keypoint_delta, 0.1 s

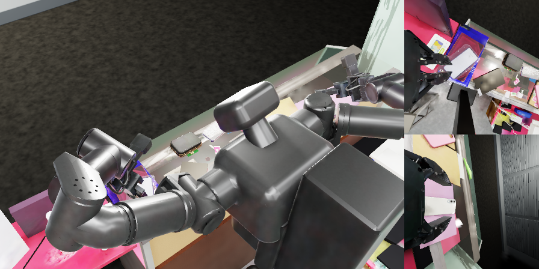R 509 1050 1214, -33 65 69, 90 0 44, 93. L -203 1031 670, 12 97 20, 86 0 -51, 21. Camera 1153, 0 74 67, 100 0 0

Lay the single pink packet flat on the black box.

R439512515481497463450500496 L500500500504500498497500502
